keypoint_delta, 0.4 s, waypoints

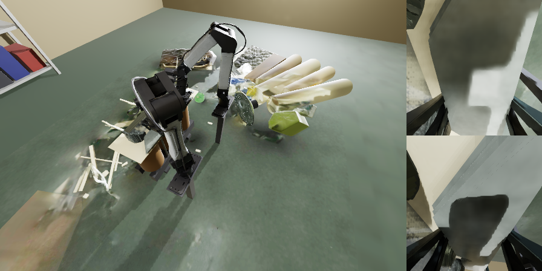R -151 643 703, -20 96 -19, 90 10 -43, 76. L -251 642 494, -8 100 5, 90 9 -43, 76. Camera 1076, 0 81 59, 100 0 0

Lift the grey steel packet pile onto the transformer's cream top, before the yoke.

R502515501539505488466497521 L503511506469495528543503494
